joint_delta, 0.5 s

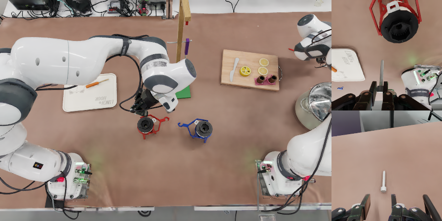R joints -14 42 -6 -96 -56 127 126, 597 -886 60, -15 -69 -70, -98 22 0, 36. L joints -19 22 -51 -108 22 79 5, 225 174 232, -11 64 -76, -99 -12 4, 12. Camera -92 24 1045, 36 1 -93, 0 -100 -1

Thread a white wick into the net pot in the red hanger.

R500500499500500500500499 L355637538635565380436488
